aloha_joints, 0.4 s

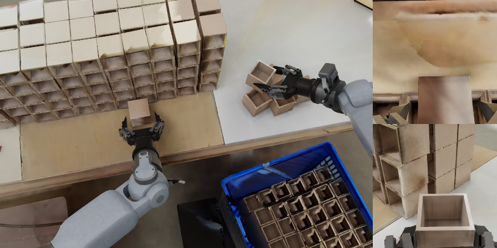R joints -153 -44 74 48 100 14 -47, 704 -338 93, 61 61 -50, 71 -71 1, 60. L joints 14 -67 47 -83 104 -5 58, 671 33 32, 87 1 -50, -2 100 -1, 86. Camera 193 -21 1136, 36 -6 -93, -18 -98 0
[0.238, -1.173, 0.812, -1.442, 1.809, -0.093, 1.013, 0.96, -2.671, -0.766, 1.293, 0.840, 1.748, 0.251, -0.824, 0.67]

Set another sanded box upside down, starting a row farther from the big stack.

[0.216, -1.124, 0.785, -1.597, 1.767, -0.156, 1.117, 0.96, -2.672, -0.766, 1.293, 0.840, 1.748, 0.252, -0.823, 0.49]
